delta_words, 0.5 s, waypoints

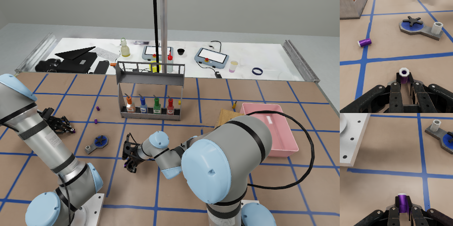R -210 900 375, -58 82 -2, -4 0 100, 16. L -586 931 604, 81 58 -11, -14 0 -99, 16. Camera 949, 1 78 63, 100 -1 0

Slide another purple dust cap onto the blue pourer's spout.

R right 0 close 16 L up 8 tipaway 0 close 16
